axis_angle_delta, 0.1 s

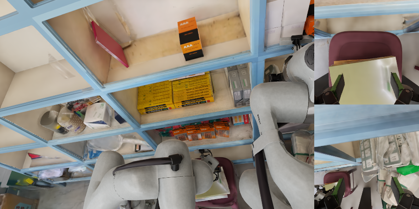R 346 -361 284, 48 1 -88, -3 -100 -3, 87. L 198 -3 -277, 33 2 -94, 8 -100 0, 88. Camera -158 -197 1006, 51 34 -79, 10 -94 -33

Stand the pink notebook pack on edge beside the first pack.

right gripper: 8.7
left position: 3.9 0.4 -1.3; rotation: 0.41 -0.61 -0.67 0.5; gripper: 8.7
